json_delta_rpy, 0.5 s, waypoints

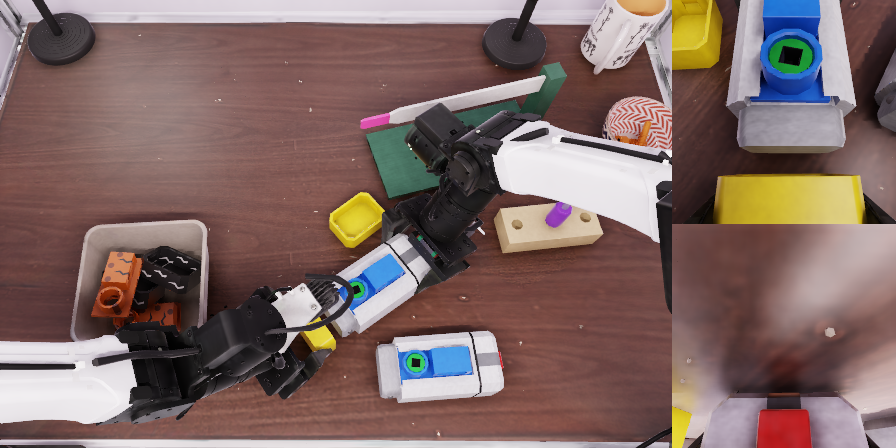R 268 -98 28, -29 40 -87, -81 -59 0, 74. L 174 36 38, 41 -58 -71, -81 -58 1, 73. Camera 3 0 723, 43 0 -90, 0 -100 0

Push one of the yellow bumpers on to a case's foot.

{"right": {"position": {"x": 0.1, "y": 0.2, "z": -0.2}, "grip": 0.35}, "left": {"position": {"x": 9.3, "y": -10.9, "z": 2.0}, "rotation": {"roll": -0.8, "pitch": 0.0, "yaw": 0.5}, "grip": 0.33}}
